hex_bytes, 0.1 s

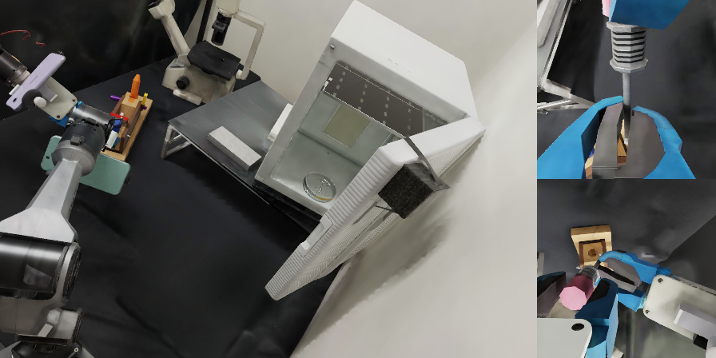R -180 656 694, -19 74 65, -98 -21 -5, 40. L -200 720 754, 83 55 -3, -39 55 -74, 5. Camera 867, 26 66 71, 93 -37 0

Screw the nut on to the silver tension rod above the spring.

800800800800800800B90800800800800800800FFF
